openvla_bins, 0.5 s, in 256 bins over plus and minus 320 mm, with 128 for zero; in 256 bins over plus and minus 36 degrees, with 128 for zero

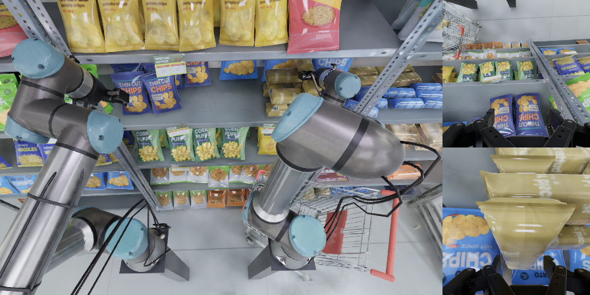R 383 -321 1032, -6 -42 91, -100 5 -4, 70. L -346 -140 757, 1 9 100, -100 -1 1, 88. Camera 877, 1 -53 -85

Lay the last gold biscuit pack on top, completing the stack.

130 168 120 109 148 166 255 128 128 128 128 128 128 255
